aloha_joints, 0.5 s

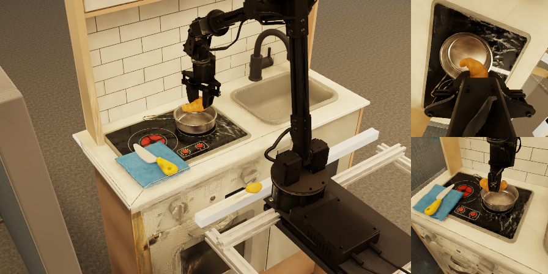R joints 1 12 17 1 60 69, 315 2 82, 0 0 -100, -94 -35 0, 29. Camera -472 493 641, 69 -44 -58, -54 -84 0
[0.010, 0.208, 0.299, 0.018, 1.039, 1.206, 0.51]

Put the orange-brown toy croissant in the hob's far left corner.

[0.180, 0.316, 0.154, 0.017, 1.080, 1.251, 0.00]
